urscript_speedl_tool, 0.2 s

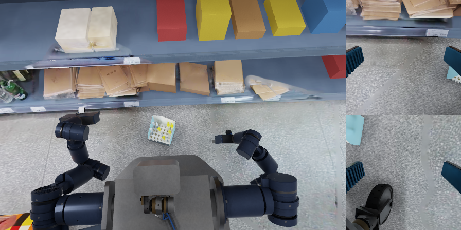R 256 1161 330, -24 95 18, 97 24 6, 92. L -466 1029 449, -4 81 58, 100 -1 7, 92. Camera 1445, -2 92 39, 100 2 0

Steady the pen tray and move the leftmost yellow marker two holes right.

speedl(in_tool([-0.029, -0.320, 0.151, 0.52, -0.51, 0.34]), a=5) # right
rq_move(1) # right
speedl(in_tool([0.000, 0.000, 0.000, 0.00, 0.00, 0.00]), a=5) # left
rq_move(1) # left
